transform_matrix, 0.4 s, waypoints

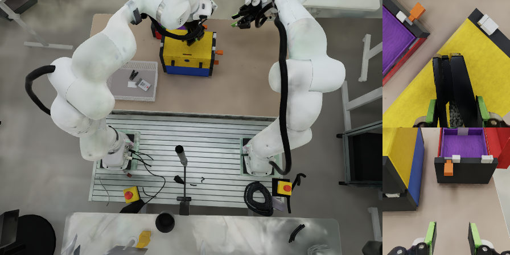R 621 -213 169, 6 77 -64, 100 -8 -1, 40. L 475 -9 246, 10 -10 -99, -72 -70 0, 46. Camera -173 -29 1164, 22 1 -98, 4 -100 0
right matrix: 0.059 0.996 0.061 0.621 0.634 -0.085 0.769 -0.213 0.771 -0.007 -0.637 0.169; gripper: 0.040
left matrix: 0.691 -0.716 0.101 0.475 -0.709 -0.698 -0.103 -0.009 0.144 0.000 -0.990 0.246; gripper: 0.046

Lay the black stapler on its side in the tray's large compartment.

right matrix: 0.059 0.996 0.062 0.621 0.634 -0.086 0.769 -0.213 0.771 -0.006 -0.637 0.169; gripper: 0.039
left matrix: 0.301 -0.952 0.044 0.622 -0.943 -0.305 -0.136 0.036 0.143 0.000 -0.990 0.242; gripper: 0.005
